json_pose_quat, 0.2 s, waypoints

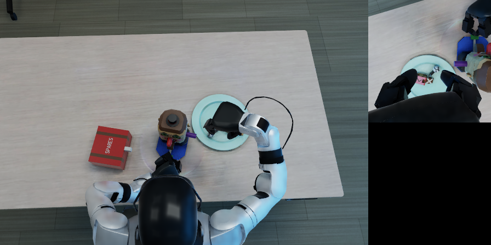R 287 -156 241, -10 0 -100, 23 97 -2, 37, tips -10 59 131, -12 103 130, -47 40 57. L 259 18 29, 83 1 -55, 2 -100 2, 0, tips 0 81 118, -1 86 123, 45 46 56. Camera 28 -32 1064, 34 -1 -94, -1 -100 1
{"right": {"position": [0.287, -0.156, 0.241], "rotation": [0.048, -0.115, -0.992, 0.003], "gripper": 0.037, "thumb": [-0.010, 0.059, 0.131], "index": [-0.012, 0.103, 0.130], "middle": [-0.047, 0.040, 0.057]}, "left": {"position": [0.259, 0.018, 0.029], "rotation": [0.003, 0.881, 0.012, 0.472], "gripper": 0.000, "thumb": [0.000, 0.081, 0.118], "index": [-0.001, 0.086, 0.123], "middle": [0.045, 0.046, 0.056]}}

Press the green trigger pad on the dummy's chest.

{"right": {"gripper": 0.043, "thumb": [-0.010, 0.060, 0.131]}, "left": {"position": [0.254, 0.020, 0.040], "rotation": [-0.008, 0.887, 0.012, 0.462], "index": [-0.001, 0.087, 0.123]}}
